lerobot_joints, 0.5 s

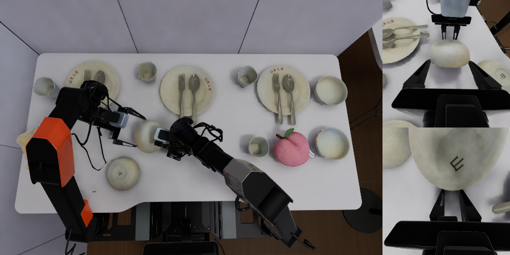R joints 48 124 -76 4 18 -19, 290 70 12, 18 61 -77, 96 -28 0, 26. L joints -6 127 -96 70 -54 103, 315 158 74, -21 -80 -57, -97 25 0, 94. Camera 152 -2 850, 23 -2 -97, 1 -100 2
{"right_j1.pos": 48.0, "right_j2.pos": 124.5, "right_j3.pos": -75.9, "right_j4.pos": 3.5, "right_j5.pos": 17.7, "right_j6.pos": -19.1, "right_grip.pos": 28, "left_j1.pos": -6.4, "left_j2.pos": 126.6, "left_j3.pos": -95.6, "left_j4.pos": 69.9, "left_j5.pos": -54.2, "left_j6.pos": 103.1, "left_grip.pos": 100}

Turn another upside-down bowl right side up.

{"right_j1.pos": 47.5, "right_j2.pos": 123.5, "right_j3.pos": -69.9, "right_j4.pos": -5.9, "right_j5.pos": 20.5, "right_j6.pos": -18.9, "right_grip.pos": 28, "left_j1.pos": -9.3, "left_j2.pos": 126.5, "left_j3.pos": -95.3, "left_j4.pos": 69.7, "left_j5.pos": -57.7, "left_j6.pos": 101.1, "left_grip.pos": 100}
